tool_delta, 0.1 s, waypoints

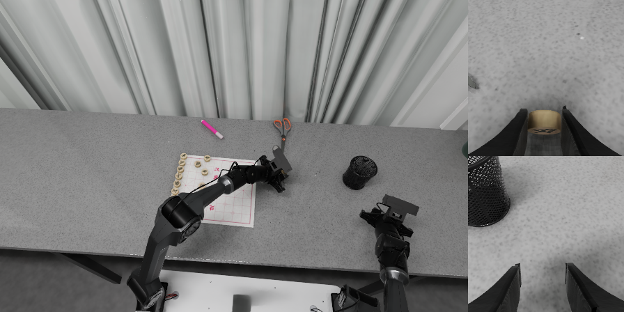R 480 826 343, 33 65 69, 90 -1 -43, 36. L 184 865 517, 66 63 40, 42 13 -90, 25. Camera 905, 0 82 57, 100 0 0

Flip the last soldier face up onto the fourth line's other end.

R500500500499501501499 L520495485501504500493
